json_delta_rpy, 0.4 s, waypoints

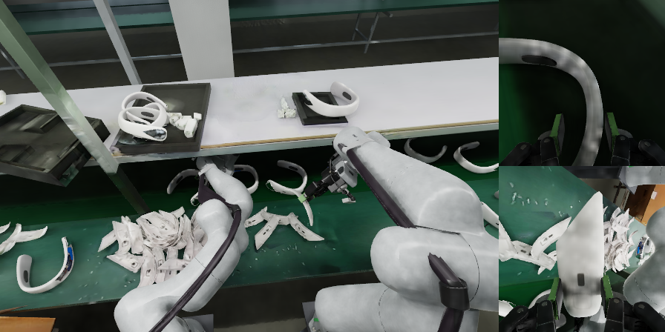R 381 -222 292, -18 69 -71, -35 63 70, 46. L 782 258 18, 22 65 -72, 92 -38 -6, 52. Camera -81 21 1073, 64 -4 -76, -10 -99 -3

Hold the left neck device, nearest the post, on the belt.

{"right": {"position": {"x": 0.2, "y": 0.0, "z": -0.1}, "grip": 0.07}, "left": {"position": {"x": 15.5, "y": 6.9, "z": -9.3}, "rotation": {"roll": -2.2, "pitch": 0.6, "yaw": -1.7}}}
